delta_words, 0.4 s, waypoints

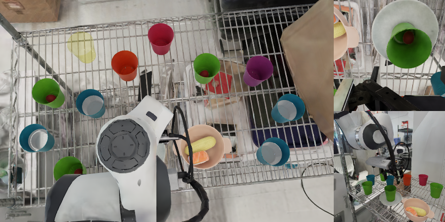R -68 729 122, -4 98 19, -99 -1 -14, 89. Camera 855, 0 97 26, 100 0 0

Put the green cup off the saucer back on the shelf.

R left 2 up 6 near 15 tipnear 1 ccw 2 tipright 1
